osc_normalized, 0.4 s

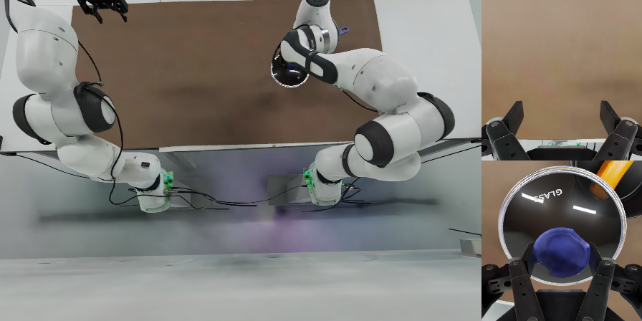R 434 -247 168, 2 2 -100, 21 -98 -2, 62. L 533 438 329, -7 -2 -100, 1 -100 2, 87. Camera -185 0 1137, 21 -1 -98, -4 -100 0

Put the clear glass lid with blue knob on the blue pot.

[0.249, -0.149, 0.002, -0.007, -0.005, -0.059, 0.49, 0.000, 0.000, 0.000, 0.000, 0.000, 0.000, -0.99]
